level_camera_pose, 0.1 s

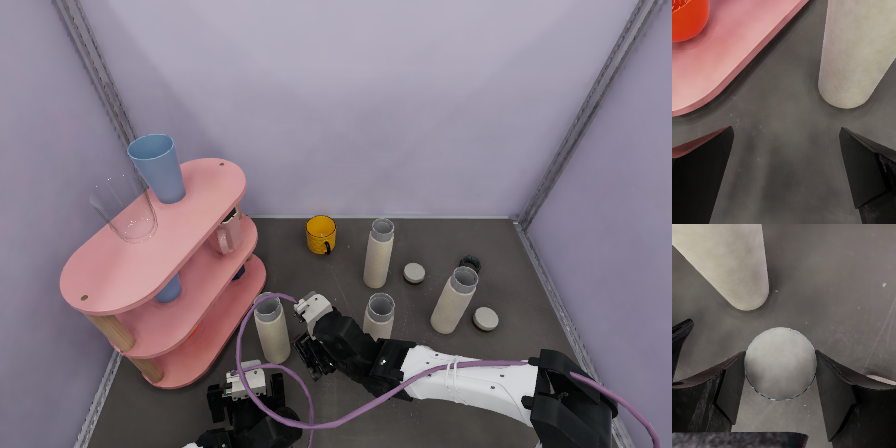R -30 751 329, -54 60 59, 72 -2 69, 59. L -175 797 269, -24 28 93, 97 9 23, 89. Camera 866, 1 74 68, 100 -2 0
R492688332446560559572498569059 L456699317476528593597509523089

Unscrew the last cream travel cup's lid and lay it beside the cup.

R495700339463547580591499542045 L459695319476523594597502525089
